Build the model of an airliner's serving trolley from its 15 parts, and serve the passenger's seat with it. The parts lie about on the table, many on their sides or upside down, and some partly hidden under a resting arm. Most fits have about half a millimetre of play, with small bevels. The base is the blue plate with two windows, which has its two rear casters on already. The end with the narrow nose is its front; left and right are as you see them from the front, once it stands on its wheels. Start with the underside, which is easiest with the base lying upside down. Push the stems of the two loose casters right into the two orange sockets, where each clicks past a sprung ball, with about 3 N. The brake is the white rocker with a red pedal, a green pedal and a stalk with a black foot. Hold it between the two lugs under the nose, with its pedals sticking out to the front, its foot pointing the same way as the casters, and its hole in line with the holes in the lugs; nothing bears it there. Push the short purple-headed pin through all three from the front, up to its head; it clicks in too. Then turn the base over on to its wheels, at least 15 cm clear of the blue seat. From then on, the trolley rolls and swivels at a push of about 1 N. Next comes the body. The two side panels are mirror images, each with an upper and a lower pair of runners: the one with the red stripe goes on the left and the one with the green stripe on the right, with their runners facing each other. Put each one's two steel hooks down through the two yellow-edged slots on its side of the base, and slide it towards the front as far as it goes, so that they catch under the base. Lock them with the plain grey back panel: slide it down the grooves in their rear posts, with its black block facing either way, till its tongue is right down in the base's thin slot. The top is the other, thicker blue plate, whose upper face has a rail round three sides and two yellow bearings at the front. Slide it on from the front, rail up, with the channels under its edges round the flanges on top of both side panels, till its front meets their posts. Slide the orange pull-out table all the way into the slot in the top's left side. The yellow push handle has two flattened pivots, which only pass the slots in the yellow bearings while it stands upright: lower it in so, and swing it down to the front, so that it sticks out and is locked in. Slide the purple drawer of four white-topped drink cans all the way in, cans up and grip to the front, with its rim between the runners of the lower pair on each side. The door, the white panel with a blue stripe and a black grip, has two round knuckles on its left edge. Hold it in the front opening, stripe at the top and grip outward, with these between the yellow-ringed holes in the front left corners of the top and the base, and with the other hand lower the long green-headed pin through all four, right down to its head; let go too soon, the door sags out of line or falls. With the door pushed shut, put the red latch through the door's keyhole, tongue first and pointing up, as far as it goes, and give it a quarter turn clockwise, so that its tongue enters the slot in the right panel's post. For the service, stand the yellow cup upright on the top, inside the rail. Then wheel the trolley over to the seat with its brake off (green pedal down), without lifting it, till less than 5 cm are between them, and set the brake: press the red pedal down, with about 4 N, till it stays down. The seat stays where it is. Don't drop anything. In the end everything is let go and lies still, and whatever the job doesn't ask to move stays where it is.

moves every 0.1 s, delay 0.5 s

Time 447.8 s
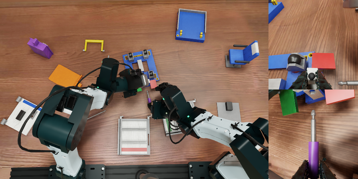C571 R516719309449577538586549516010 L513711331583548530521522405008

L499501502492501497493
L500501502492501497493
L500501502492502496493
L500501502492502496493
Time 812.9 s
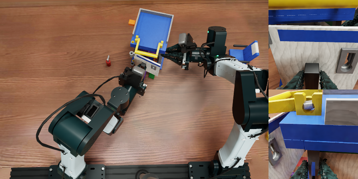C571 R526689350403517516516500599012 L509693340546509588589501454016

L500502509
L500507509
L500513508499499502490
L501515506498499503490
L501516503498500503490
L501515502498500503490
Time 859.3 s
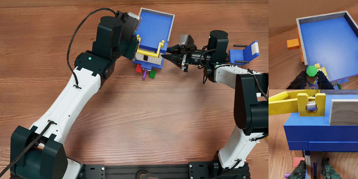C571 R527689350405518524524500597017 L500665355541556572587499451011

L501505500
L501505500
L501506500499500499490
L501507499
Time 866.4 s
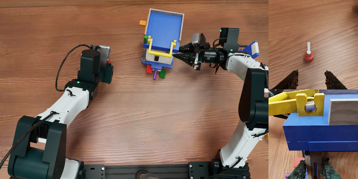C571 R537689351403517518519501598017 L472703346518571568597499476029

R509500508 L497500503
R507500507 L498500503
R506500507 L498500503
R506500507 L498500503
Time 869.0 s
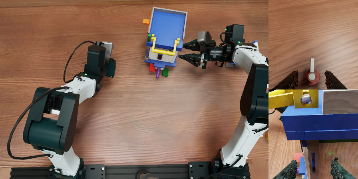C571 R543690352404520519520503598037 L473714356515571568598499479029

R505494500505499502500 L500500500500499500495
R502495501505499502500 L500500500500499500495
R500495500503499502500
R499496499
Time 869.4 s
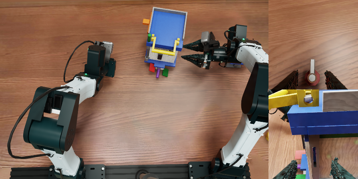C571 R546689352404520519520503598037 L473714357515571568598499479029

R499496499
R499496499
R499497499 L501500500500500500495
R499498499
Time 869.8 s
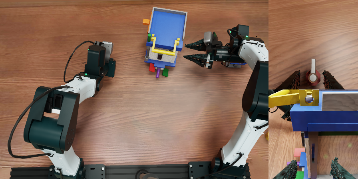C571 R548689352404520519519500598037 L473715357514572568598499480024

hold
hold
hold
hold
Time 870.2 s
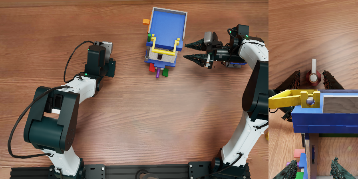C571 R548688352404519519519499598037 L473715357514572568598499481023

L500500499500500500480
L500500500500500500480
L500500500500500500491
L500500500500500500491
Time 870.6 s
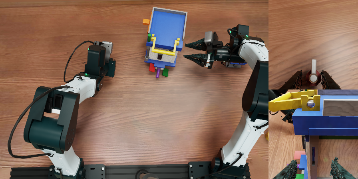C571 R548688352403518519519499598037 L473715357514571569598499481020

L500500500500500500491
hold
hold
hold
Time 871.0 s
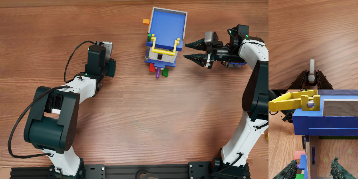C571 R548688352403518519519499598037 L473715357514571569598499481009

hold
R503499495499504501500 L500485499
R505498490498507502500 L500471499
R506490480491510505500 L503459496503500493492
R507477478488512506500 L507448496508499487492
R505471474485513508500 L511449493509499480492
R503474472482513510500 L514460485507500477492
R501476471479513512500 L515472479504501475492
R499477472477513513500 L515477475501502474492
R496474473477512513500 L515476476501503473492
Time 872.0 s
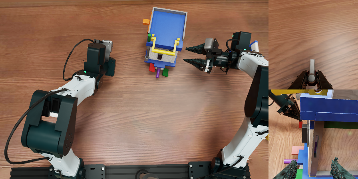C571 R549691349405516526525492596037 L473709356515572568598498481009

R493472475479512512500 L515472476502504473492
R490469477483510511500 L515472475501505473492
R487468479486509511500 L515474474499506473492
R482468481488507511505 L515474474499508473492
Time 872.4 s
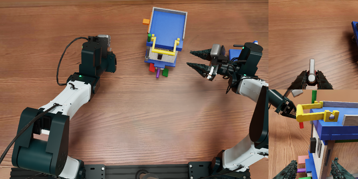C571 R550682341407509536536495593037 L478696355528560575596479481009

R478469482488505511505 L516473474498509473491
R476470485489502511500 L516473472497511474491
R475470487491501510500 L517472472497512475491
R474474491491499510500 L517472471496513475491
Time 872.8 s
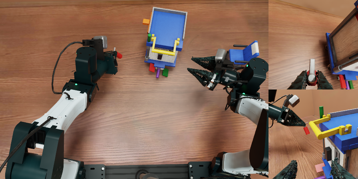C571 R547673331409505542542512590037 L483686350544546577587456477009

R474475492492498509500 L517473470495514476491
R474479496493496509500 L517473469494516477491
R474478499495495508500 L518472468493517478491
R476481503495495508500 L517474468493518481491
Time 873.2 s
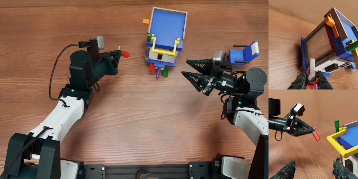C571 R540664324409501541540524589041 L488677346560531574571436470009

R480485508495496507500 L515477470493517484491
R484486509496497506500 L513481473493515487491
R490487508497500504500 L508488479495511491491
R492487507499501503500 L506488481496510493491
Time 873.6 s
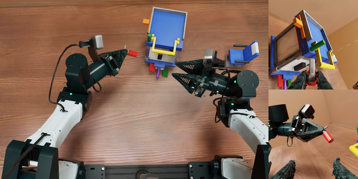C571 R530658320406496533530534589041 L494666341574514566549421462009

R493488507501501503500 L505488482497509495491
R493488508502501503500 L505487483498509495491
R493489508501501503500 L505485485500508496491
R494488507502501503500 L504484486501507496491
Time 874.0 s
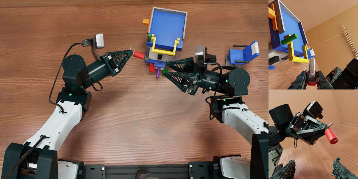C571 R524657320403494525520541589041 L498658336583504555530413461009

R494487506502501503500 L504484487501507496491
R494488506502501503500 L504483488502507496491
R494489506502500503500 L505483488501507497491
R495489506502501502500 L504486490501505498491
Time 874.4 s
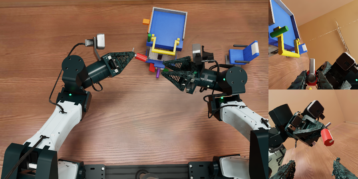C571 R523657321403493522517543588041 L500657333587501549522409464009

R496489505502501502500 L503489491502504499491
R496488504503502502500 L501491492502503499491
R497488504503502502500 L501491492503503499491
R497488504504502502500 L501491492503502500491
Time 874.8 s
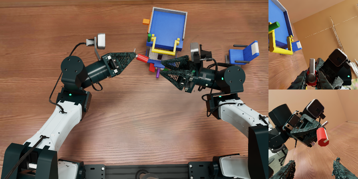C571 R521657321403492521515544588041 L501654331589498545517408464009

R499490504503502502500 L501492493503502500491
R499493503502502501500 L500493494502502500491
R500497503 L500496496
R500498501 L500498498
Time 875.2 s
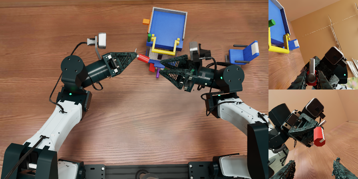C571 R521657322402492520514545588041 L502653331590498544515408464009

R500498500
hold
hold
hold
